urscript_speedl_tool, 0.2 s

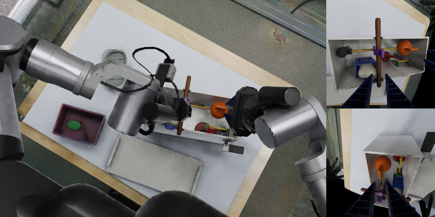R 175 931 184, -19 95 26, -17 23 -96, 24. L 40 931 179, 36 92 15, 93 -33 -17, 28. Camera 1125, 0 98 20, 100 0 0

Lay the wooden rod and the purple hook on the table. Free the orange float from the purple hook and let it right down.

speedl(in_tool([-0.009, -0.004, 0.013, 0.05, 0.02, 0.00]), a=5) # right
rq_move(197) # right
speedl(in_tool([-0.001, -0.015, -0.006, -0.05, -0.01, -0.02]), a=5) # left
rq_move(186) # left
